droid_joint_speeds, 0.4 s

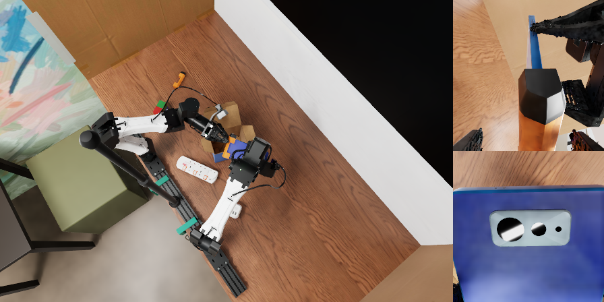R joints 24 90 103 -74 -6 84, 329 -84 303, 39 28 -88, -75 -45 -48, 76. L joints -16 67 41 18 52 -56, 292 30 299, 37 -92 -10, -39 -26 88, 46. Camera 56 -272 1349, 19 24 -95, 81 -59 1

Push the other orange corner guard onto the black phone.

[0.00, -0.01, -0.02, 0.02, -0.01, -0.01, 0.63, 0.43, -0.30, 0.10, -0.87, 0.20, 0.46, 0.51]
